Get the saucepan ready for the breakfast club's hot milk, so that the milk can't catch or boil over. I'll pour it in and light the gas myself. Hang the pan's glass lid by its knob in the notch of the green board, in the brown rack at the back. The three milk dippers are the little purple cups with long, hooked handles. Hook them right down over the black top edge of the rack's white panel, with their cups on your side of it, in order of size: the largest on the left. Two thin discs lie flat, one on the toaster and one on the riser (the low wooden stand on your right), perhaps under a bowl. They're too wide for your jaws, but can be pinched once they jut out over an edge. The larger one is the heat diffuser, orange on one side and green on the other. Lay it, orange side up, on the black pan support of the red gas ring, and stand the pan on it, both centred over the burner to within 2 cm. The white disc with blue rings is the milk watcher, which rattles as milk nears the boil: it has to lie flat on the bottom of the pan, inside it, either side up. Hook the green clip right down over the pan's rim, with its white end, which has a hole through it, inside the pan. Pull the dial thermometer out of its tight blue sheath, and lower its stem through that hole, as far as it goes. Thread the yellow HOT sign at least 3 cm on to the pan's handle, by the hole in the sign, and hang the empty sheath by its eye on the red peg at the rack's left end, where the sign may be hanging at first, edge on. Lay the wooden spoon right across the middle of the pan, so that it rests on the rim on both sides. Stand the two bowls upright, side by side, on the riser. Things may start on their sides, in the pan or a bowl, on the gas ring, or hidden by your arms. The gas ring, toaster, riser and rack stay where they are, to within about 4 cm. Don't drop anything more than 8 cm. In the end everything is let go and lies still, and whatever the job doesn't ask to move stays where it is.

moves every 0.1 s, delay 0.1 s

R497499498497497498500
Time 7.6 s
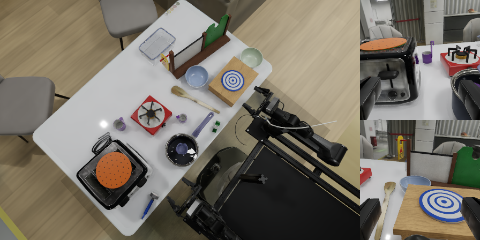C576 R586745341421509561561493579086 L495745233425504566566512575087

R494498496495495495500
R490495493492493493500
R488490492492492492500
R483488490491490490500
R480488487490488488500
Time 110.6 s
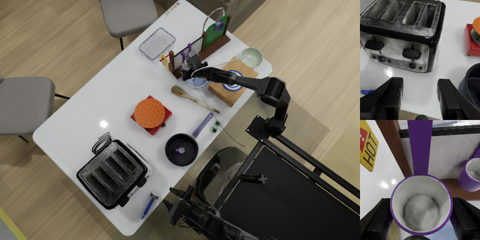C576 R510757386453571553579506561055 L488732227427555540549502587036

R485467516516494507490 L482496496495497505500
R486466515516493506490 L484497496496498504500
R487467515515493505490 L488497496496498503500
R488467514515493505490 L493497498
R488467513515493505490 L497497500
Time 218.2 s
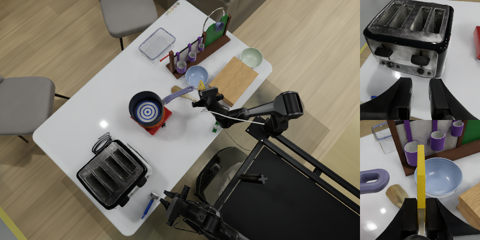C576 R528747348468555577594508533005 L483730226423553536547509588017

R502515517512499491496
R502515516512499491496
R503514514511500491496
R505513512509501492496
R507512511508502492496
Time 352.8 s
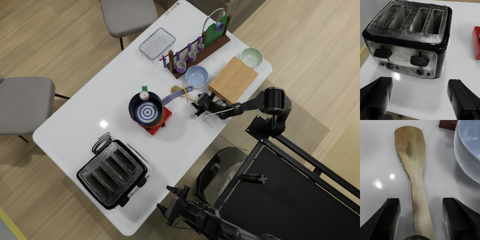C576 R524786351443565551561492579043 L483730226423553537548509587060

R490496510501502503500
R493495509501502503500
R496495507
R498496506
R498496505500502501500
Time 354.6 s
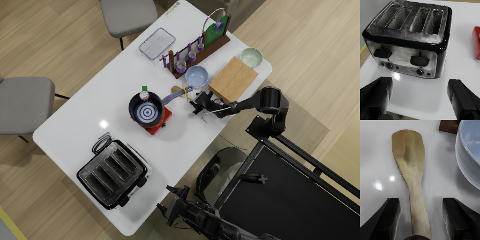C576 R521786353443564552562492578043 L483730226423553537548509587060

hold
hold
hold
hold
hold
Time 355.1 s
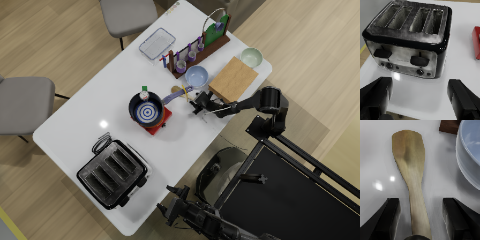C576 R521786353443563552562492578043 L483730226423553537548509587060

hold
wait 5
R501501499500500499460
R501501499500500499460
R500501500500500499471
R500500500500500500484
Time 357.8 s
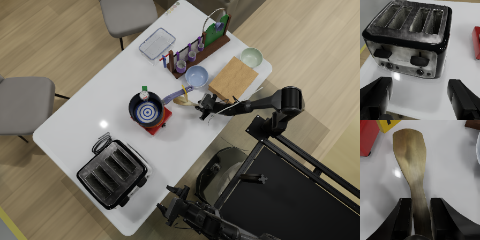C576 R526775337436572528545505589016 L483730226423553537548509587060

R504481464492484502490
R502478464494482502490
R501477464495480502490
R500474466498479503490
R499471466500479503490
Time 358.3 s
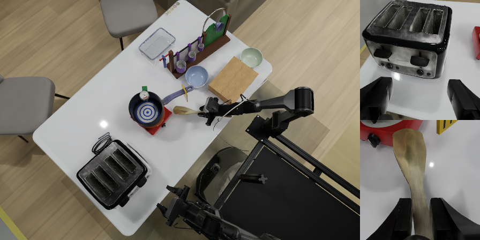C576 R527768326430571511528513595016 L483730226423553537548509587060

R496465469502478504490
R493460470503479505490
R489454472505479507490
R486450474506479508490
R482447477507481508490
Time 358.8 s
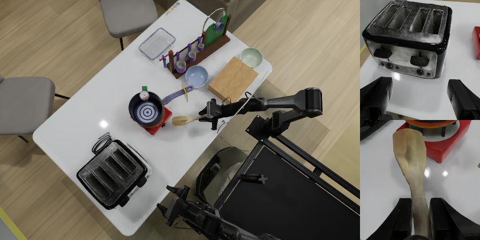C576 R525754316425566495499507600016 L483730226423553537548509587060

R479446480508482508490
R472443484509484507490
R465441487509486507490
R454445492506491505490
R447449496504495503490
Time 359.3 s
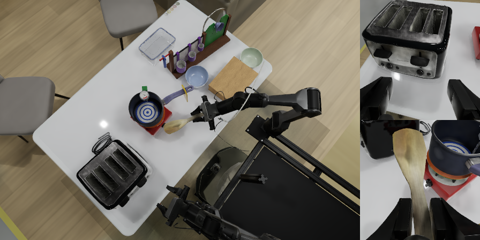C576 R511731310421559484473489596016 L483730226423553537548509587060

R449459501501500501490
R455467504499503500490
R459472506498505500490
R469476504497505501490
R469475507496508502490
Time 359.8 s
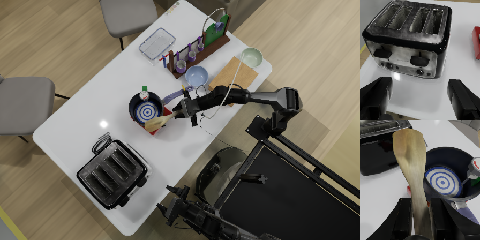C576 R492722313423562487473486595016 L483730226423553537548509587060

R467474509494511503490
R463471512494513504490
R474473509495510505490
R478476510494511505490
R481477510493512506490
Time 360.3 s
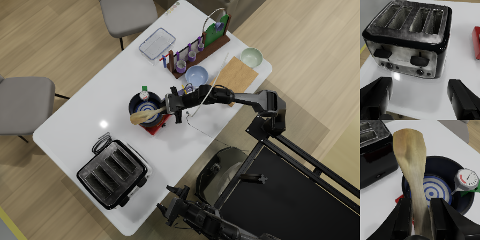C576 R480721317423564495484489598016 L483730226423553537548509587060

R481475511492513506490
R485475510493511506490
R490475509494510507490
R494474508495509507490
R495473507495508508490
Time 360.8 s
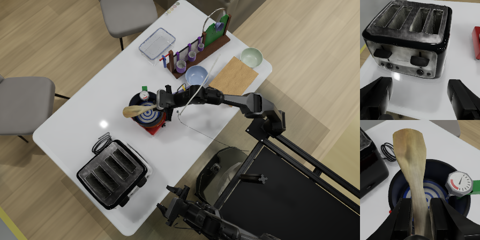C576 R472724322424565502500496600016 L483730226423553537548509587060

R496471506496507508490
R497471506496507508490
R498470506496507508490
R498470506496507508490
R500470504497505508490
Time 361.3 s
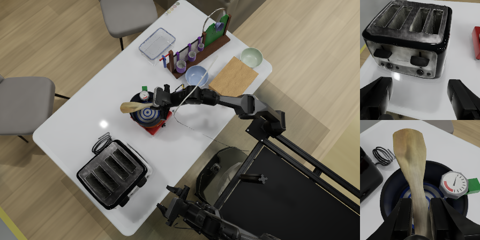C576 R469725324425566506508500600016 L483730226423553537548509587060

R502469502499503508490
R503467501499502509490
R504465500500502509490
R503465500499501509490
R503462500500501510490
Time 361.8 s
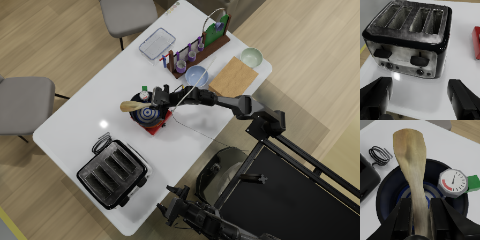C576 R469727325425566507511501599016 L483730226423553537548509587060

R503465500500501509490
R503475499500501507490
R501488499500500503490
hold
R499505500
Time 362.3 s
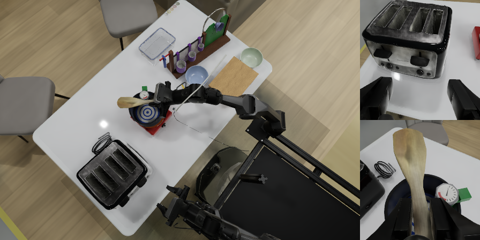C576 R469716325420559508511502599016 L483730226423553537548509587060

R499509500
R499509500
R500506500
hold
hold
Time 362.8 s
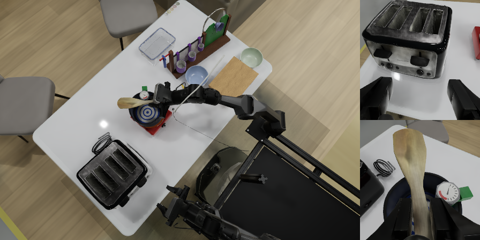C576 R469718325421560508511502599016 L483730226423553537548509587060

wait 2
R500510503501507497490
R499521505503514494490
R499528506503516493490
R499531506503515494490
R499526506502510496490
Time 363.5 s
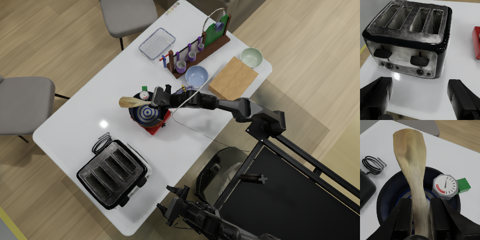C576 R469724325426564518522498598016 L483730226423553537548509587060

R499521505502506499490
R499513506502503501490
R499508505502502503490
R499507505502501503490
R499507504502501502490
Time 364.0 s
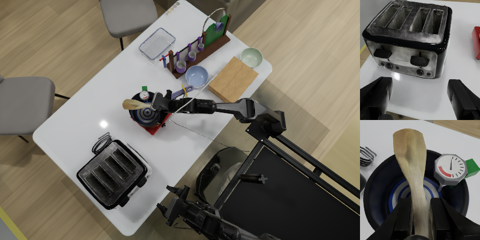C576 R469734325430567522527497596016 L483730226423553537548509587060

R499506505
R499504504
R499503504
R499504503501501502490
R499504502
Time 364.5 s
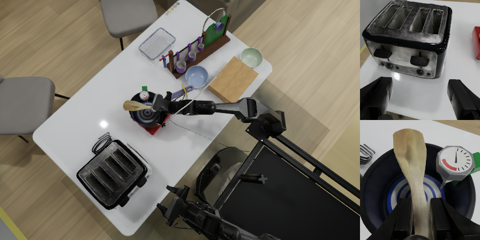C576 R469738325429567522528497596016 L483730226423553537548509587060

R499502502
R500499503
R501498504
R501497504
R501497504
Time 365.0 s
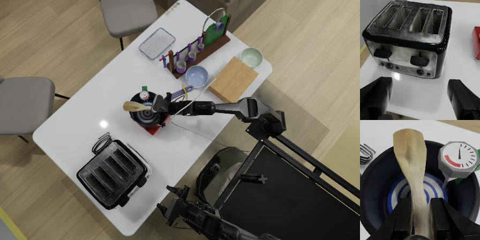C576 R469740324429567522528498596016 L483730226423553537548509587060

R501497504
R500497503
R500498502
R500498501
hold
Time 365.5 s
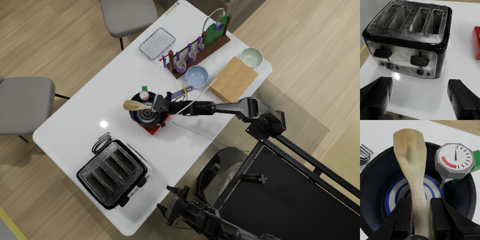C576 R469739325428566523528497596016 L483730226423553537548509587060

hold
hold
hold
R500500500500500500523
R500500500500500500523
R500500500500500500518
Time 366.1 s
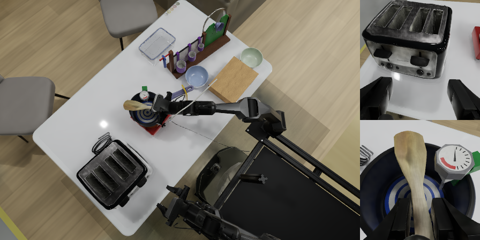C576 R469739325428566524528497596028 L483730226423553537548509587060

hold
hold
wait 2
R505494499
R510486498
R515481499500501498500
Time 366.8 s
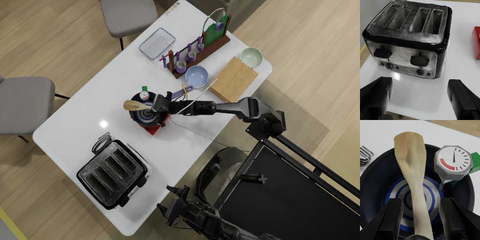C576 R470737325428565524528497596038 L483730226423553537548509587060

R518479500
R523483510500503495500
R527485520500505495500
R527490523499505494500
R529495529498506493500
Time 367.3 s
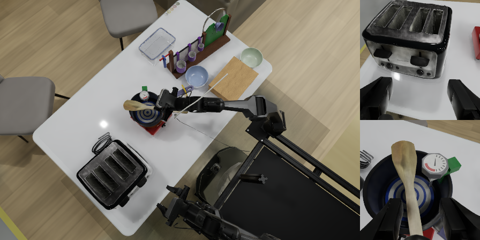C576 R478726329430566527533497594038 L483730226423553537548509587060

R531499531497506492500
R533501532496506492500
R524504522496504493500
R524506522495504493500
R527509523494505493500
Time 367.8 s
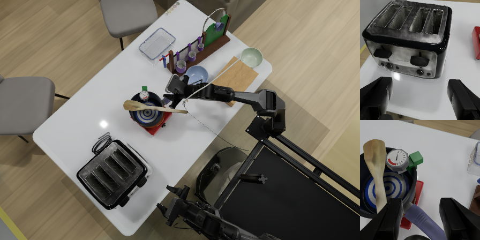C576 R489722340435570530540498592038 L483730226423553537548509587060

R532510527493506492500
R525510521494505493500
R525512520493505493500
R528516521492505492500
R533519525491507492500
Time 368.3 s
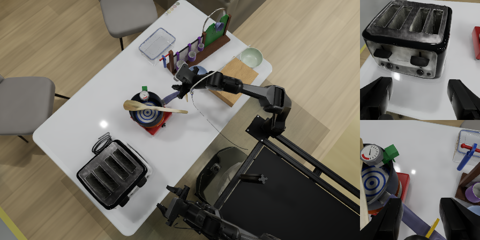C576 R499720349440574531547502588038 L483730226423553537548509587060

R526517519493505493500
R526519518492505493500
R528522518491505492500
R533525522489507491500
R526524516491505492500
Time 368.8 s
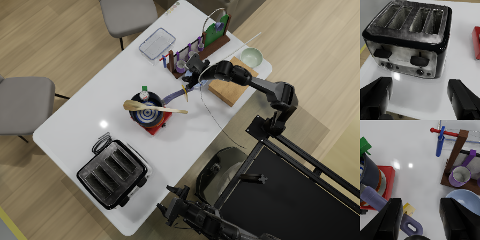C576 R511721359446578531556506582038 L483730226423553537548509587060

R527525515491505492500
R529528516490506492500
R534530519488507491500
R527527514489505492500
R527528513489505492500
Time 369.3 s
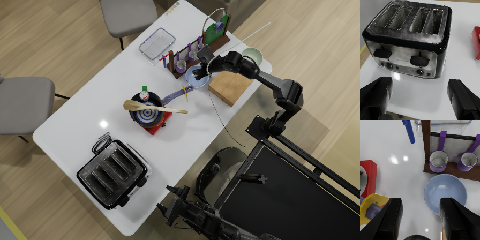C576 R524725368453583530565510575038 L483730226423553537548509587060

R529530513489506492500
R534533515488507492500
R528530511489505493500
R528530510489505493500
R530531510488506494500
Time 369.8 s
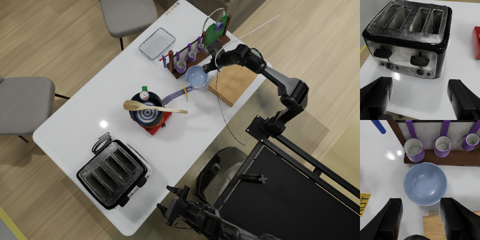C576 R537729376460587529574511567038 L483730226423553537548509587060

R535533513487508493500
R527531509487506494500
R527531508487506495500
R530532508487507495500
R535534510487508495500
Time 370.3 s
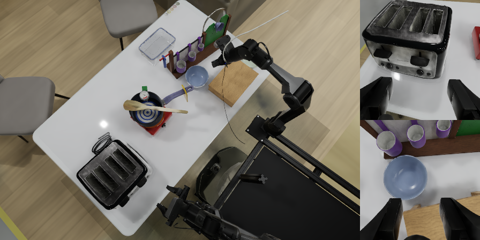C576 R549734382466590528581513557038 L483730226423553537548509587060

R527530506488506496500
R527530506488506497500
R529530507488507498500
R534533509487509499500
R525530506488507499500
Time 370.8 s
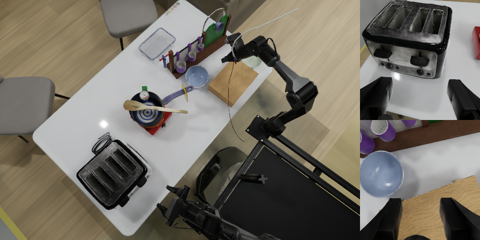C576 R565739389472592526588515544038 L483730226423553537548509587060

R525530505488508499500
R528530505489508500500
R534532507488510500500
R526530504489507501500
R525530504489508501500
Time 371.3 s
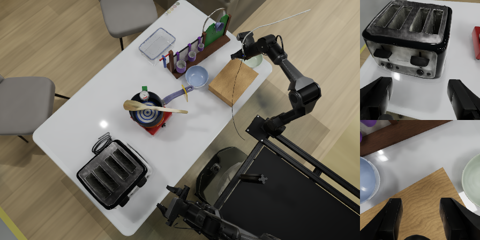C576 R577744394475593527593516533038 L483730226423553537548509587060

R527531504489509502500
R533533505489511502500
R525530502489508502500
R526528502491508503500
R528527502492509503500
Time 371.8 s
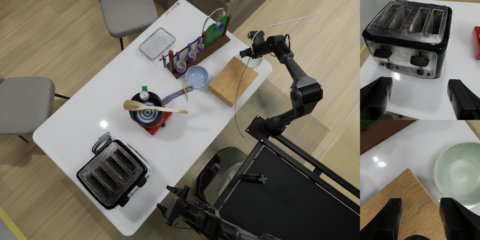C576 R590749398478593528597517519038 L483730226423553537548509587060

R534528504493510503500
R525526502493508503500
R526527501493508504500
R528528501493509504500
R532530501494510504500
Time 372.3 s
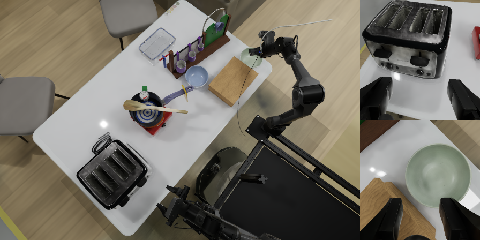C576 R606753402482592534598517505038 L483730226423553537548509587060

R525528500493508504500
R520527499493507504500
R517526498493506504500
R515527497493505504500
R512527496493505504500
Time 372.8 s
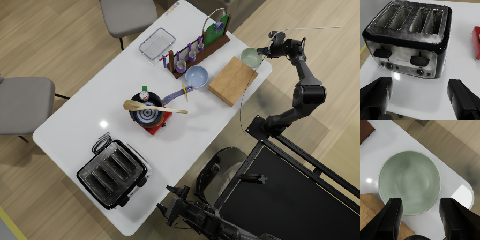C576 R617756404487591539599516496038 L483730226423553537548509587060

R508526495493504505500
R505526495492503505500
R504524495492503505500
R503524495492503505500
R503525495492503505500
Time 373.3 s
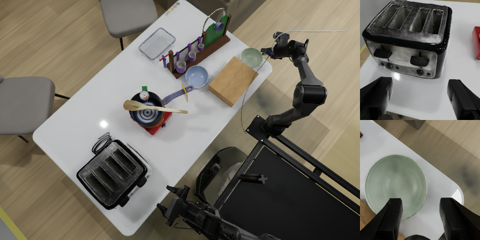C576 R622757405488591541598516492038 L483730226423553537548509587060

R502525495492502505500
R500524495492502505500
R497524495491501505500
R495524494491501506500
R495524494491501506500
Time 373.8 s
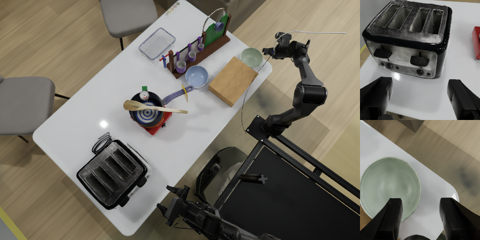C576 R624758405490590542598516490038 L483730226423553537548509587060

R495523494491501506500
R494523494491501505500
R495519494492500504500
R496513494494500503500
R497506495496500502500
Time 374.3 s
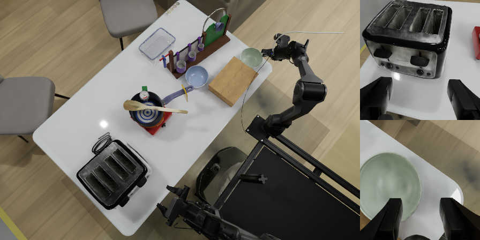C576 R624763404487592537598519488038 L483730226423553537548509587060

R498502497
R500501498
hold
hold
hold
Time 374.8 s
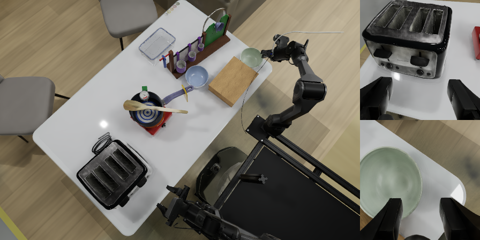C576 R623764403486593535597520488038 L483730226423553537548509587060

hold
R499508504
R497517507
R496524511
R495525513
R495518511503499499500
R496514510503498499500
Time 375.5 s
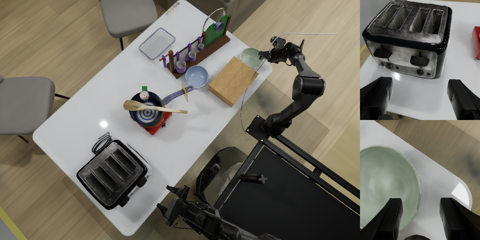C576 R622772406485593533597520486038 L483730226423553537548509587060

R496511509503498499500
R497510508503499500500
R497508507
R497507506
R497506507
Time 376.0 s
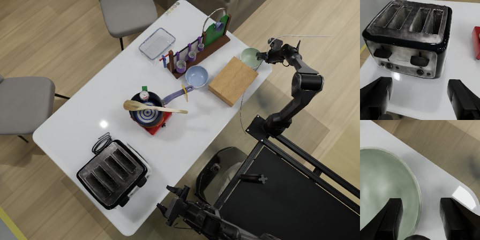C576 R622777408485593534597521487038 L483730226423553537548509587060

R497506506
R497503505
R498500504
R498499503
R498499503
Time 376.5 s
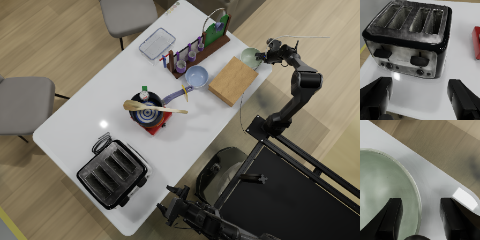C576 R621779409485593534597521487038 L483730226423553537548509587060

R498499503
R498499502
R498499502
R498499502
R499499502
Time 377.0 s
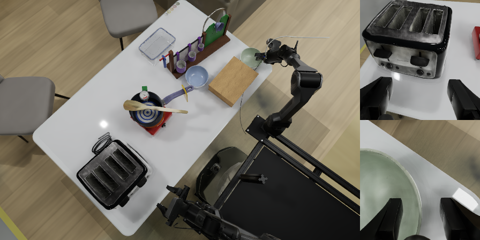C576 R621780409485593535597521487038 L483730226423553537548509587060

hold
hold
hold
hold
R500499500499500500462
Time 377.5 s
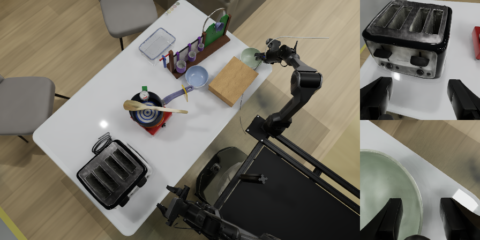C576 R621780409485592535597520488038 L483730226423553537548509587060

R500499500499500500462
R500499500499500500476
hold
hold
hold
